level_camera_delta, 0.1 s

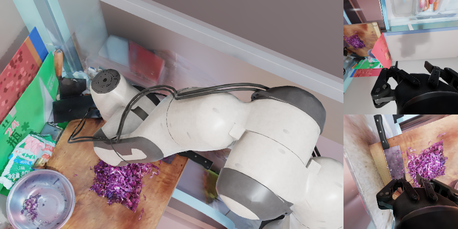R -116 1170 438, 9 99 -5, -68 2 -73, 41. L -255 851 -179, -45 87 21, -47 -3 -88, 88. Camera 1250, 0 91 41, 100 0 0

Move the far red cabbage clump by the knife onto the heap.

R469502504504506506499
